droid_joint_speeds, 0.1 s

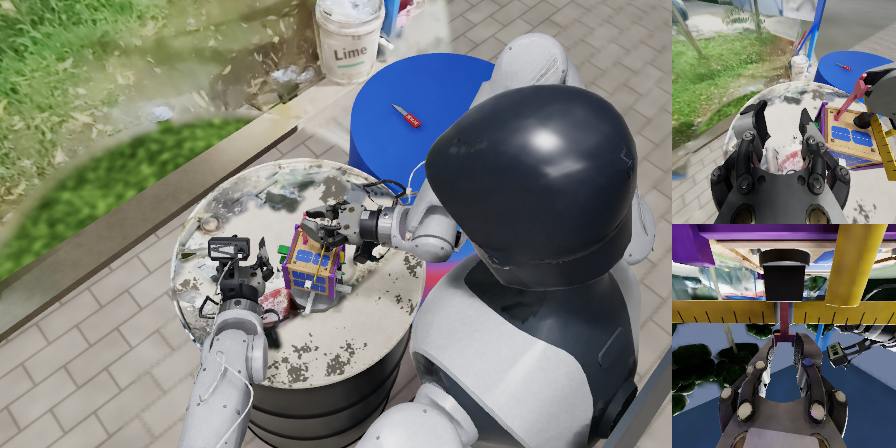R joints 48 -79 -50 -133 -107 -35 60, 419 25 261, 84 49 -25, -51 86 -1, 26. L joints -10 -20 28 -118 11 5 15, 476 130 236, 70 -69 -18, -70 -71 0, 41. Camera -13 398 1192, 36 -37 -86, -72 -70 0

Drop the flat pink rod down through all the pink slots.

[-0.05, -0.02, -0.01, 0.02, 0.01, -0.01, 0.04, 1.00, 0.00, 0.00, 0.00, 0.00, 0.00, 0.00, 0.00, 0.65]
